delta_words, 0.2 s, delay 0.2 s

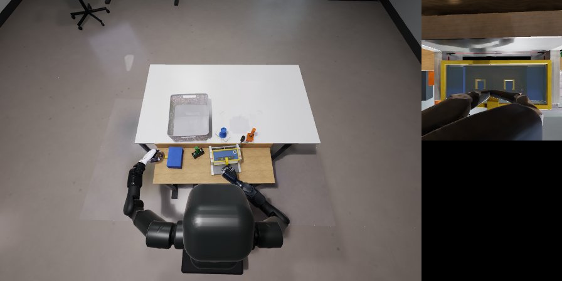R 115 1088 290, -2 33 94, -100 0 -2, 0, tips -17 103 162, -18 124 173, -22 93 113, -40 97 114, -58 100 109. L -339 1147 373, 69 72 3, -4 -1 100, 0, tips -11 117 153, -11 146 160, 3 107 105, 22 112 108, 41 115 108. Camera 1116, 1 92 40, 100 -1 0

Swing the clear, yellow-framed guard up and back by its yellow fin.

R left 4 up 41 away 11 tipnear 14 cw 3i500500500 L left 1 down 1 near 1 tipaway 0t500500500i500500500
